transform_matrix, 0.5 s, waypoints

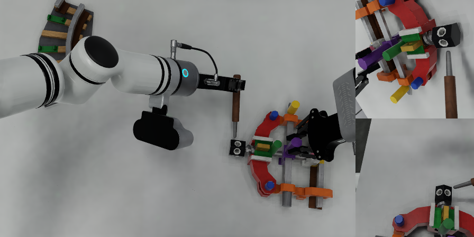R 323 -197 98, -2 52 -86, 100 2 -1, 19. L 435 -95 110, 26 -68 -68, 42 72 -56, 13. Camera 110 14 790, 35 0 -93, 0 -100 0
right matrix: -0.010 1.000 -0.015 0.323 0.857 0.016 0.515 -0.197 0.515 -0.008 -0.857 0.098; gripper: 0.019
left matrix: -0.871 0.417 0.262 0.435 0.139 0.718 -0.682 -0.095 -0.472 -0.557 -0.683 0.110; gripper: 0.013

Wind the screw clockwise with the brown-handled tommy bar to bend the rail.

right matrix: -0.010 1.000 -0.007 0.327 0.857 0.012 0.515 -0.195 0.515 -0.001 -0.857 0.099; gripper: 0.000
left matrix: -0.924 0.338 0.179 0.446 0.167 0.778 -0.606 -0.101 -0.344 -0.530 -0.775 0.091; gripper: 0.000
